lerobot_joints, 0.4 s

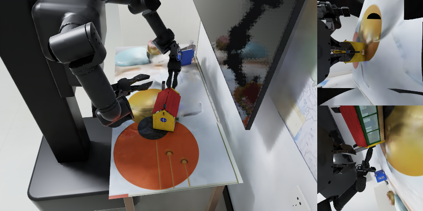R joints -20 -10 113 -72 153 51 78, 238 135 184, 92 39 -7, -35 87 34, 33. L joints -68 41 -132 -54 -126 46 47, 365 155 88, -23 -80 -55, 96 -28 0, 7. Camera 194 -895 1032, 7 70 -71, 100 -9 0
{"right_j1.pos": -20.4, "right_j2.pos": -9.9, "right_j3.pos": 113.1, "right_j4.pos": -72.1, "right_j5.pos": 153.2, "right_j6.pos": 51.3, "right_j7.pos": 78.2, "right_grip.pos": 31, "left_j1.pos": -67.6, "left_j2.pos": 40.9, "left_j3.pos": -131.7, "left_j4.pos": -54.0, "left_j5.pos": -126.0, "left_j6.pos": 46.2, "left_j7.pos": 46.6, "left_grip.pos": 7}

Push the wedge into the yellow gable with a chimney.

{"right_j1.pos": -20.4, "right_j2.pos": -9.9, "right_j3.pos": 113.1, "right_j4.pos": -72.1, "right_j5.pos": 153.2, "right_j6.pos": 51.3, "right_j7.pos": 78.2, "right_grip.pos": 31, "left_j1.pos": -66.6, "left_j2.pos": 39.2, "left_j3.pos": -131.6, "left_j4.pos": -52.8, "left_j5.pos": -126.1, "left_j6.pos": 46.2, "left_j7.pos": 46.2, "left_grip.pos": 0}
